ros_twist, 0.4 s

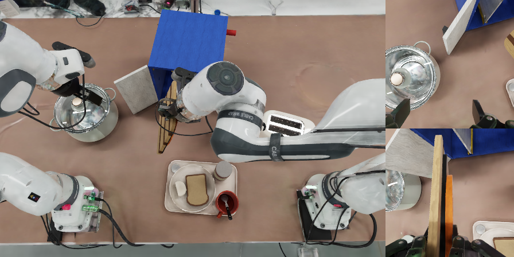R 200 89 349, 15 36 -92, -11 -92 -38, 27. L 265 363 371, 16 -7 -98, -41 -91 0, 85. Camera -89 23 1036, 35 0 -94, -1 -100 0

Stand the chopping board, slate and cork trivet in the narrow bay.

right_twist: {linear: {x: 0.020, y: 0.053, z: -0.137}, angular: {x: -0.38, y: -0.25, z: -0.08}}
right_gripper: {position: 0.000}
left_twist: {linear: {x: 0.000, y: 0.000, z: 0.000}, angular: {x: 0.00, y: 0.00, z: 0.00}}
left_gripper: {position: 0.085}
